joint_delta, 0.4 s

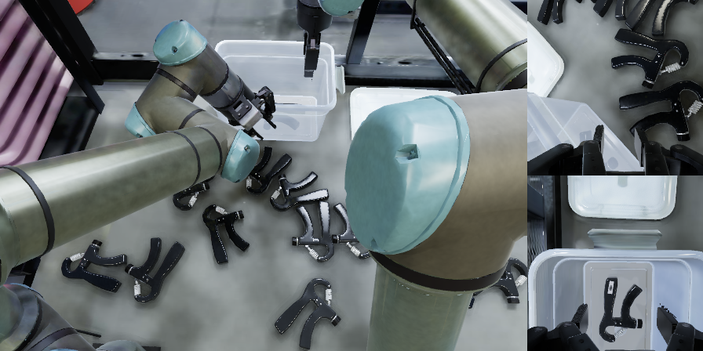R joints 99 -57 66 -100 -90 -80, 692 -61 203, -1 0 -100, -100 1 1, 73. L joints 57 -77 115 -150 -106 -73, 532 38 149, 15 -42 -90, -59 69 -42, 35. Camera 75 1 765, 47 5 -88, 5 -100 -2

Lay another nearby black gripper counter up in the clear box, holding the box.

R500500500500500500499 L401544568323603765500
